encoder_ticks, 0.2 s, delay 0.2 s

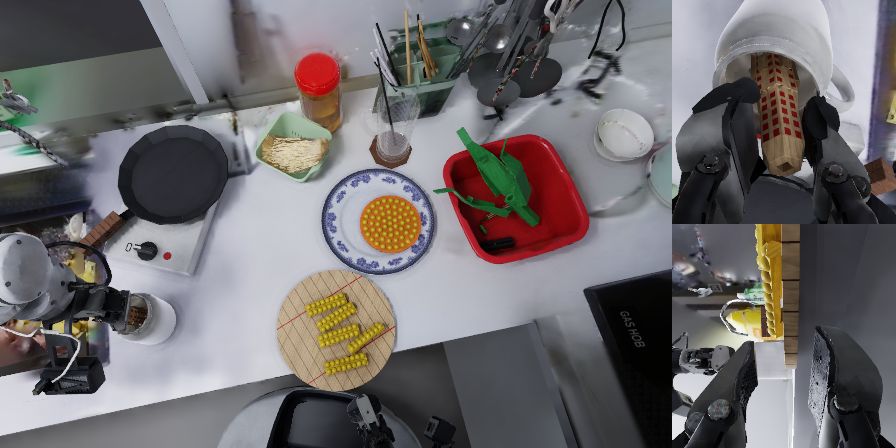R joints -90 -43 9 -101 -3 -36 -54, 191 -56 8, 86 52 0, 0 0 -100, 30. L joints 79 11 -71 -127 153 -38 60, 260 350 135, -4 -11 -99, -19 98 -10, 22. Camera 218 -6 841, 32 5 -95, 16 -99 0
1022,1560,2148,900,2013,1639,1433,30,2948,2176,1241,606,3793,1617,2728,22

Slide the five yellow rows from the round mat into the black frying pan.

1017,1550,2161,908,2018,1639,1446,30,2944,2177,1247,604,3786,1621,2722,38
